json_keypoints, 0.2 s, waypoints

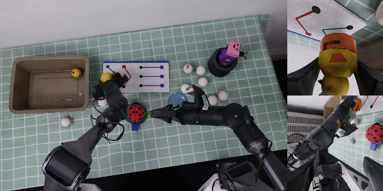R 231 -63 246, 21 85 -49, 1 -50 -86, 77. L 421 111 87, 70 20 -69, -37 92 -11, 58. Camera 123 6 1002, 22 -3 -97, -14 -99 0
{"right": {"points": [205.2, -164.2, 304.8, 229.9, -38.2, 288.1, 231.2, -87.1, 204.1]}, "left": {"points": [337.6, 87.0, 169.5, 407.2, 146.8, 82.8, 435.8, 74.5, 91.2]}}

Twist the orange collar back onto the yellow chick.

{"right": {"points": [205.2, -164.1, 304.9, 229.9, -38.1, 288.2, 231.3, -86.9, 204.3]}, "left": {"points": [335.7, 92.4, 162.1, 405.6, 153.7, 79.1, 431.4, 91.3, 82.3]}}
